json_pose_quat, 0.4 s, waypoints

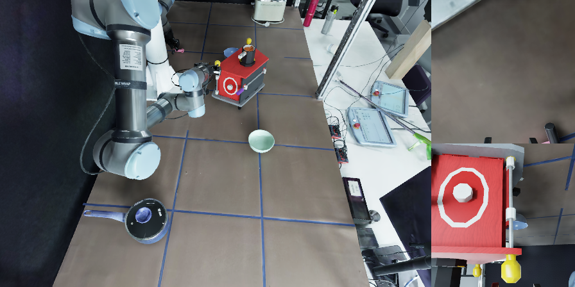R 328 -146 294, 26 88 -39, -96 28 0, 39. L 30 281 101, 18 26 -95, -87 49 -3, 41. Camera 404 -1125 1024, -3 57 -82, 100 7 1
{"right": {"position": [0.328, -0.146, 0.294], "rotation": [0.441, -0.501, 0.668, 0.330], "gripper": 0.039}, "left": {"position": [0.030, 0.281, 0.101], "rotation": [0.147, -0.502, 0.850, 0.067], "gripper": 0.041}}

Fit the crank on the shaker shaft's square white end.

{"right": {"rotation": [0.440, -0.501, 0.669, 0.329]}, "left": {"position": [0.005, 0.299, 0.096], "rotation": [0.168, -0.553, 0.809, 0.109]}}
